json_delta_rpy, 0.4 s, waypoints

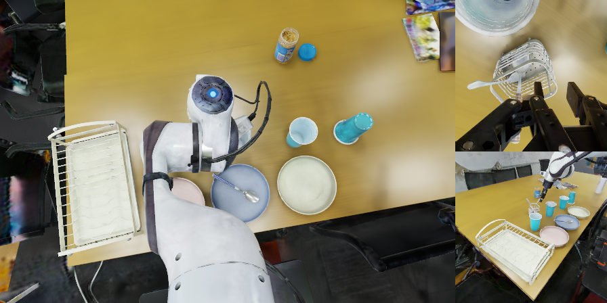R 692 -64 178, 22 11 -97, -46 89 0, 32. Camera 433 -97 864, 22 -3 -98, -22 -98 -2

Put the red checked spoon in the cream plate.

{"arm": {"position": {"x": 97.5, "y": -3.7, "z": 18.8}, "rotation": {"roll": 5.6, "pitch": -7.4, "yaw": -3.6}}}
